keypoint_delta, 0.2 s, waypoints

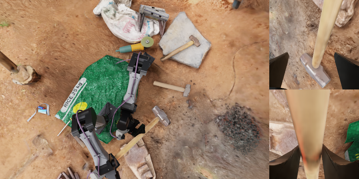R -137 950 -294, -22 91 -34, -66 12 74, 37. L 26 955 -103, 30 61 -73, -70 66 27, 86. Camera 1160, 0 98 17, 100 0 0

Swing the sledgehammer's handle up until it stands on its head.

R518465514470494508518487453 L501504496497504502503498499
